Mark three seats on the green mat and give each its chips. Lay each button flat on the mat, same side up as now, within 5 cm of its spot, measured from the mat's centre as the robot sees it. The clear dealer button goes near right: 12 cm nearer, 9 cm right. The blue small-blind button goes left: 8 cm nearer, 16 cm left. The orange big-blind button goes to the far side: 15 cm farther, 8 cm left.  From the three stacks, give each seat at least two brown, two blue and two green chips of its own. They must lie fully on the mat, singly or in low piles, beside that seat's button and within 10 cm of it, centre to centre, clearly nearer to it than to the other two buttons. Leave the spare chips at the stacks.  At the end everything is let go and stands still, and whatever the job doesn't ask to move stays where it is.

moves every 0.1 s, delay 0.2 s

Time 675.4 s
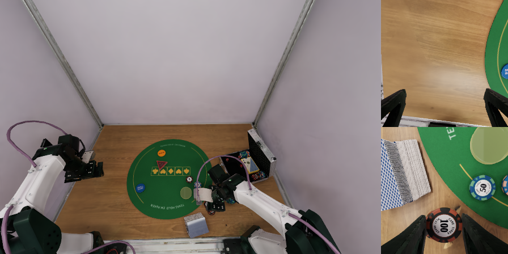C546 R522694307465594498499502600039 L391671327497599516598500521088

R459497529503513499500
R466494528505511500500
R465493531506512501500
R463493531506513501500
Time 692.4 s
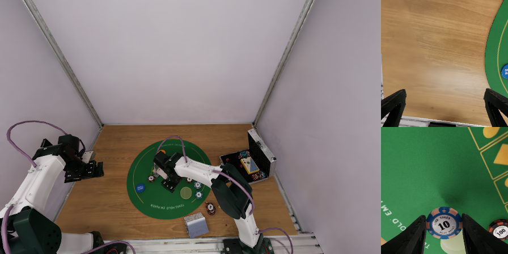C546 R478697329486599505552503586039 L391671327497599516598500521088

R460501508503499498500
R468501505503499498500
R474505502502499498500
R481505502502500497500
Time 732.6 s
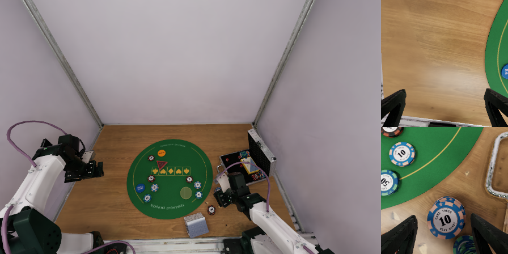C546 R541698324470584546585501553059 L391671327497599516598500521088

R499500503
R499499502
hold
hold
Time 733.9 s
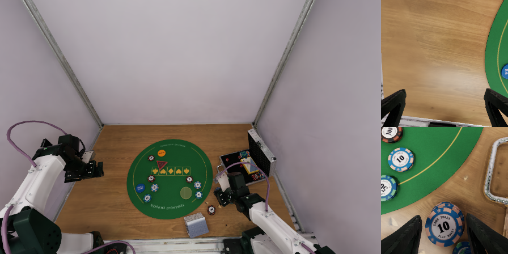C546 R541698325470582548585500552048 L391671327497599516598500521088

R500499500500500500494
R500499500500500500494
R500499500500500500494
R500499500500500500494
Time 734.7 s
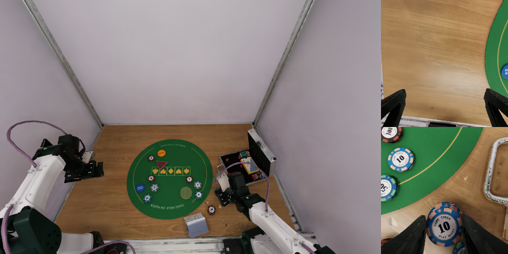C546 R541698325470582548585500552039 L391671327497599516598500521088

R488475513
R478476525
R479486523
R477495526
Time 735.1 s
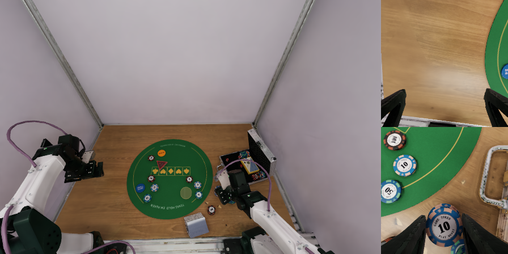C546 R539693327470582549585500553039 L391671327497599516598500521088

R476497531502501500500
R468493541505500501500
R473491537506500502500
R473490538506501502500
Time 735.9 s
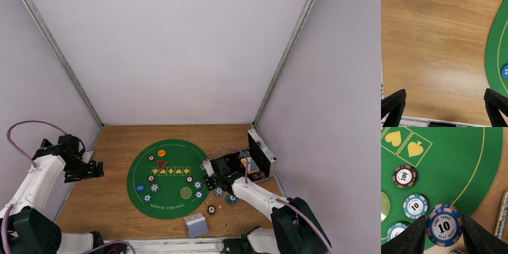C546 R525694340470585544583501555039 L391671327497599516598500521088

R472494535505501502500
R466494541504500501500
R472494534504500501500
R472494533504500501500
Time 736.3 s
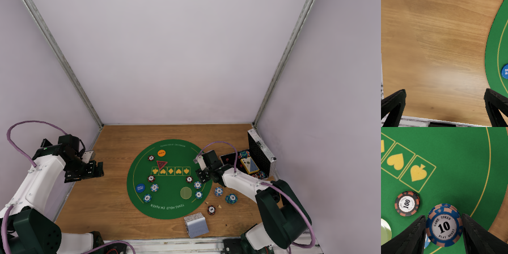C546 R517695349469584544583501556039 L391671327497599516598500521088

R472496533504500501500
R466498538503500501500
R473498529
R474499528
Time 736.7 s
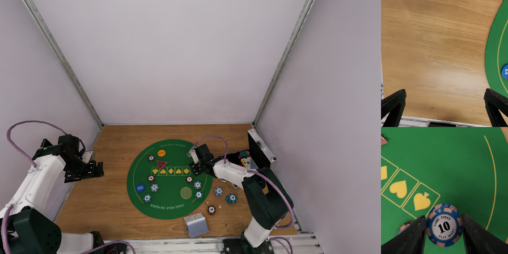C546 R507695360468583545582501557039 L391671327497599516598500521088

R473499528502500500500
R467500535
R474501526
R475502524
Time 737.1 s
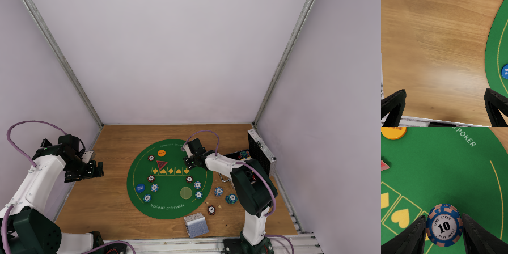C546 R500695367467582546582501557039 L391671327497599516598500521088

R475502525500500499500
R468502533
R475503524
R476505522499499499500
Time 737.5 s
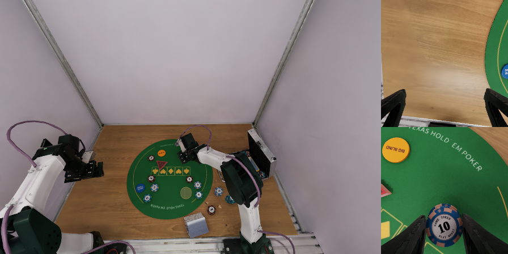C546 R491695376467582547582501558039 L391671327497599516598500521088

R475505522
R469503531
R474504522
R479509515
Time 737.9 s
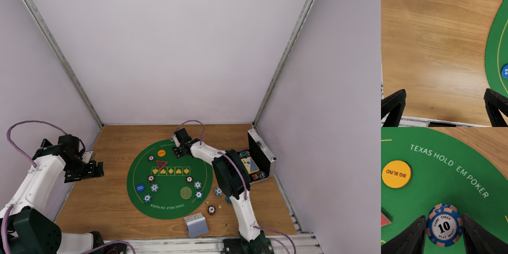C546 R483696385466582547581501558039 L391671327497599516598500521088

R483511511498499498500
R482510515
R483510513
R486509508
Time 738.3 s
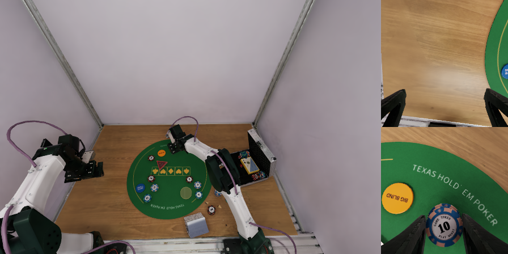C546 R476697392465582546581501559039 L391671327497599516598500521088

R490510503
R493510500
R495511500
R495511500
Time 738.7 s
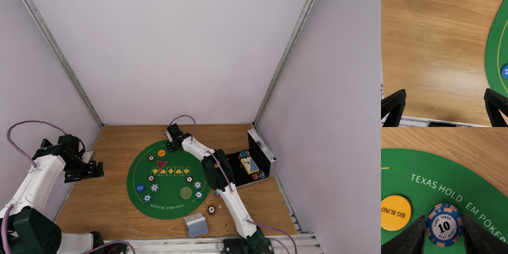C546 R473700395466582545580501559039 L391671327497599516598500521088

R494513501
R494514501
R494512502
R494508502
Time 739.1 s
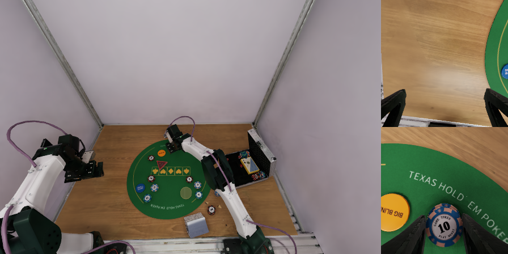C546 R474702394466583545580501559039 L391671327497599516598500521088

R494506502
R494505501
R494505501
R494505501
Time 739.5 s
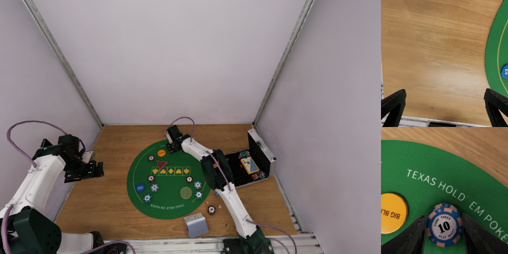C546 R473704395466583545580501559039 L391671327497599516598500521088

R495505500
R497505500
R499502501
hold
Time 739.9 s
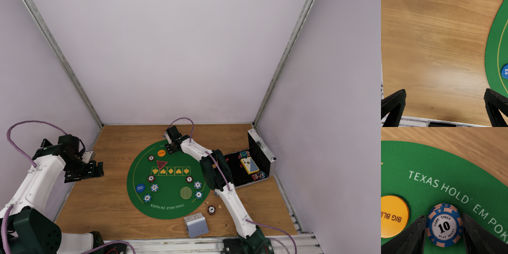C546 R472705394466582545580500560039 L391671327497599516598500521088

hold
hold
hold
R501500500499500500517
R501500500499500500517
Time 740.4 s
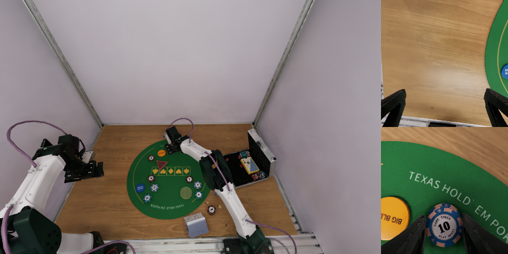C546 R472705395466582546580500559039 L391671327497599516598500521088

R501500500499500500512
hold
hold
hold
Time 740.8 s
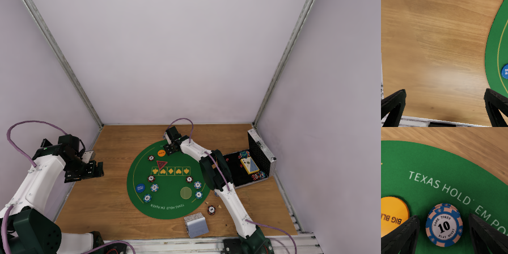C546 R472705395466582546580500559055 L391671327497599516598500521088

R500493500
R500488499
R500483499
R501480498
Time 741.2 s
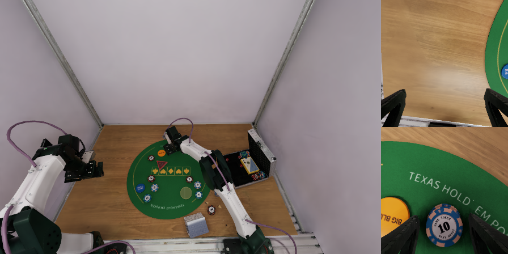C546 R471704395466582546580500559055 L391671327497599516598500521088

R502471497
R504463495
R513460486499501500500
R522459477
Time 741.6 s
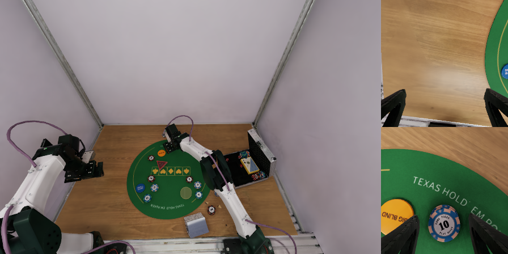C546 R471700395467583545580500559055 L391671327497599516598500521088

R527457471500502500500
R530458469
R532463473503503502500
R536475471503503502500
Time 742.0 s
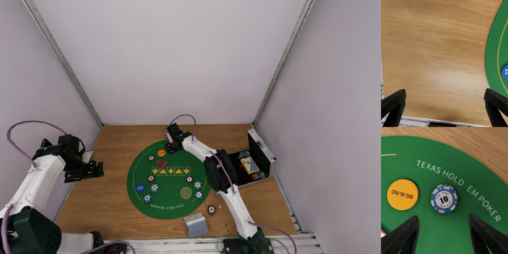C546 R477695388469585542581500559055 L391671327497599516598500521088

R528481480503503502500
R527483481504503502500
R526482480505502503500
R533484472504502502500
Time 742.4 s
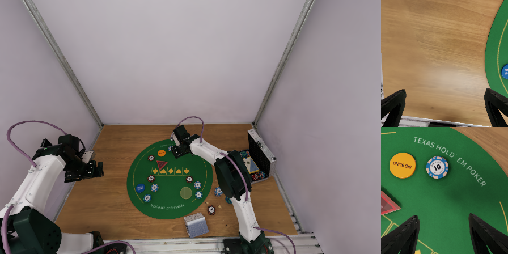C546 R487691379471586541582501557055 L391671327497599516598500521088

R527482479504502502500
R526480481505502503500
R526483480505502503500
R533490470503502501500
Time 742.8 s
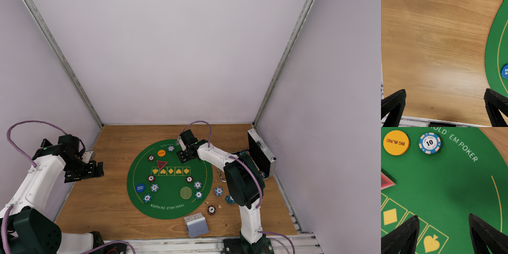C546 R496690371472587541583501555055 L391671327497599516598500521088

R527489477503501501500
R526487478503501502500
R527489476503501502500
R534493468
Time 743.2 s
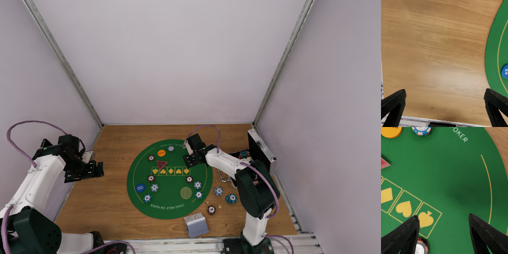C546 R504689364473587542585501553055 L391671327497599516598500521088

R528493474502500501500
R526491475503500501505
R526494473502499501505
R531499465501499500500
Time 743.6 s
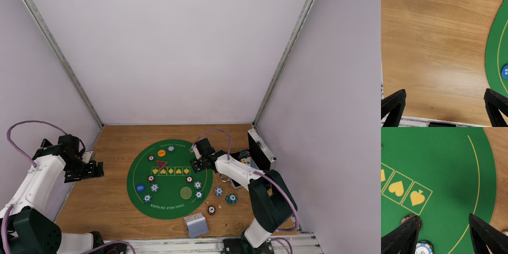C546 R514687357475586544587500550055 L391671327497599516598500521088

R526498471
R525497471501499500500
R527500468
R533504461498499499500
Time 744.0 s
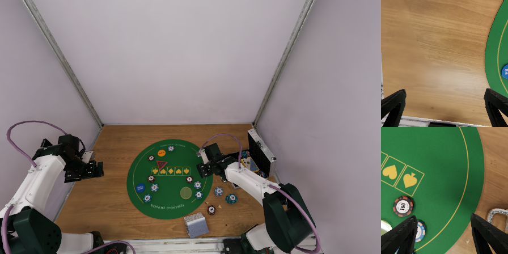C546 R523685350475585546588500547059 L391671327497599516598500521088

R527504466
R526503466497498499500
R526506464497498499500
R533509457496498499500
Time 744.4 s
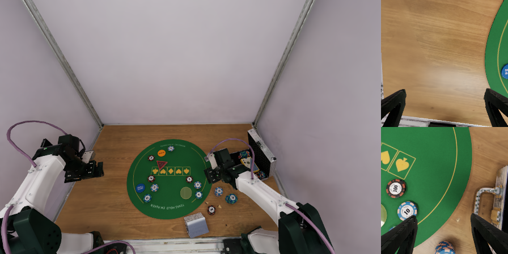C546 R532684343477585548589499545059 L391671327497599516598500521088

R526508463496498499500
R524508464496497499500
R524510462495496499500
R529513456494497499500
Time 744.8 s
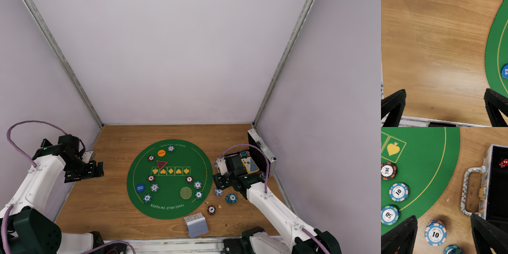C546 R541683336478585549591499542059 L391671327497599516598500521088

R523511461495497499500
R517514464495496500500
R513519467494495500500
R513522468494495500500
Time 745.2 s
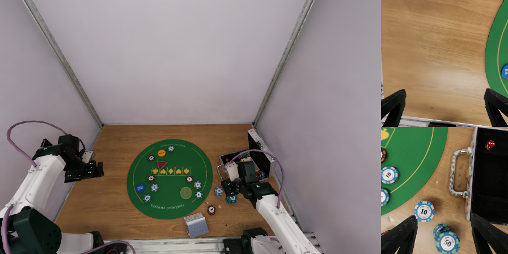C546 R551683328481585549592498540059 L391671327497599516598500521088

R512519471495495500500
R505515477496494501500
R500517482496494501500
R496520486496494502500
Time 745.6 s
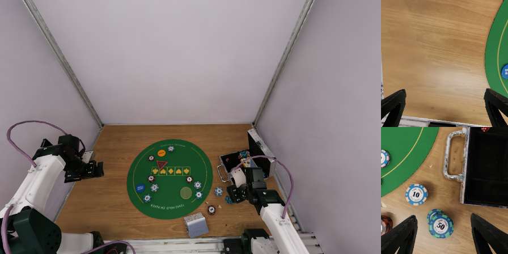C546 R557685323482586548592498539059 L391671327497599516598500521088

R495522487496495502500
R495520490497496502500
R496518493499497502500
R496517495500497502500
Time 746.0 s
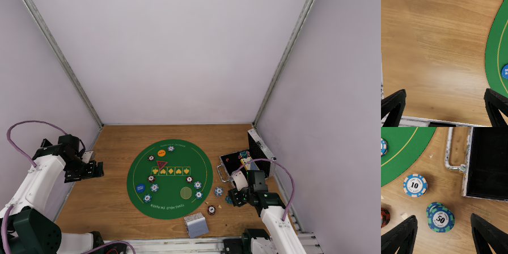C546 R557689320481588545591499540059 L391671327497599516598500521088

R496515496500497502500
R496511496500497501500
R496508497500497501500
R496508496500497501500
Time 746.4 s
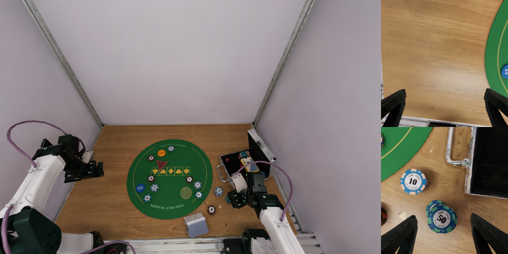C546 R557692319481588544591499540059 L391671327497599516598500521088

R496509496500497501500
R496509495500497501500
R496507495499497501500
R497503498
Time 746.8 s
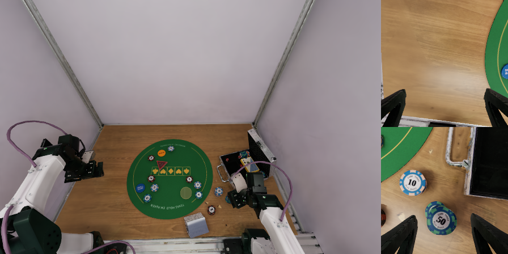C546 R557692319481588544591499541059 L391671327497599516598500521088

R498499500
hold
hold
hold
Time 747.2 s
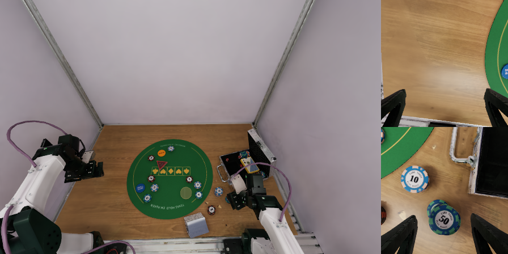C546 R557694318480588543590500543059 L391671327497599516598500521088

hold
hold
R501509500
R502518500
R502520500
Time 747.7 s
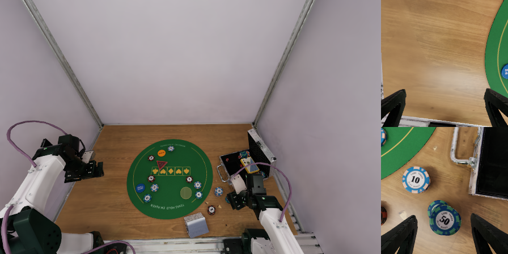C546 R556694318479587544590500543059 L391671327497599516598500521088

R502515502
R501506505
R501502506
R501500504
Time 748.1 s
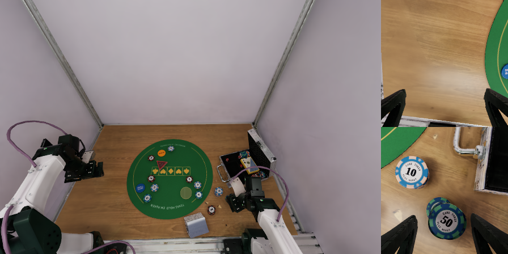C546 R557699317479588542590501543059 L391671327497599516598500521088

R501501502
hold
hold
hold
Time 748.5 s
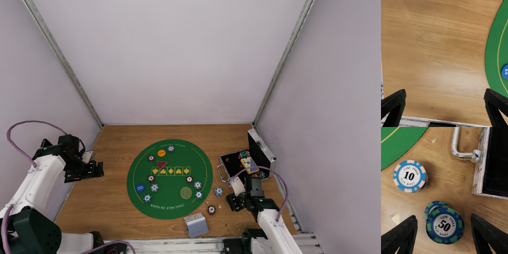C546 R557699318479587544590500543059 L391671327497599516598500521088

hold
R501500500500500500495
R500500500500500500495
R500500500500500500494
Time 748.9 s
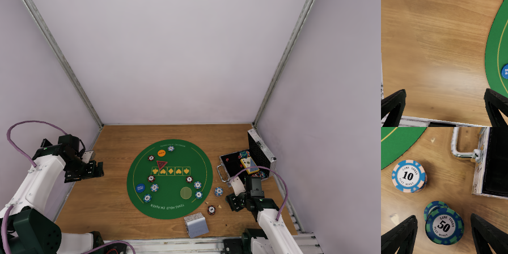C546 R557699319479587544590500543059 L391671327497599516598500521088

R500500500500500500494
R500500500500500500494
R500500500500500500494
R499500500500500500494
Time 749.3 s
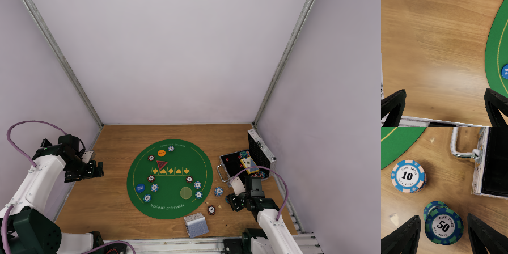C546 R557699319479587544590500543051 L391671327497599516598500521088

R500500500500500500494
R500500500500500500494
R500500500500500500494
R500500500500500500494
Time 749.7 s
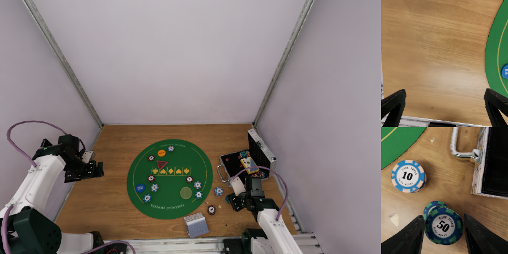C546 R557699319479587544590500543043 L391671327497599516598500521088

R500500500500500500494
R500500500500500500495
R500500500500500500495
R498489501500500500507
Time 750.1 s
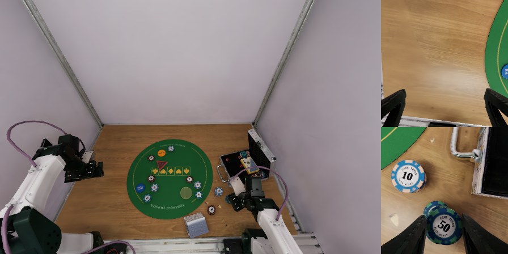C546 R557699319479587544590500543038 L391671327497599516598500521088

R497479502
R485477511
R475477521
R473482524
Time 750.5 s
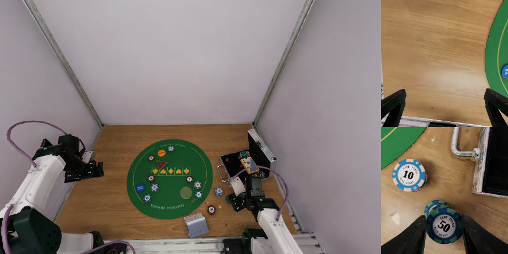C546 R556698318479588543590500544038 L391671327497599516598500521088

R475489529500506499500
R476490535503508499500
R471487542506508499500
R477485539507508500500
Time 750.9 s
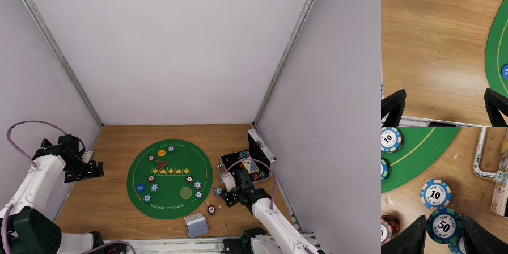C546 R546697321476590537587503549038 L391671327497599516598500521088

R476485541508508500500
R474485541508508500500
R467487544507506500500
R472487538507506500500
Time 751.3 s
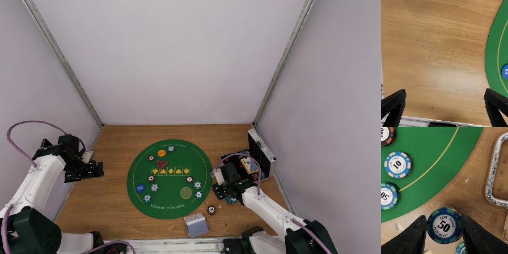C546 R537697328477590537588503547038 L391671327497599516598500521088

R473486539507506501500
R471486539507506501500
R466487542506505500500
R471488536506505500500
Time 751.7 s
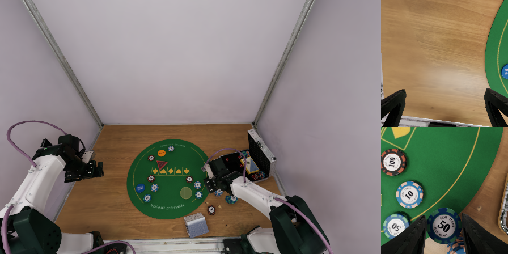C546 R528698336478590537588502547038 L391671327497599516598500521088

R471488536506505500500
R471488536506505500500
R465489540506505500500
R471489534506504500500
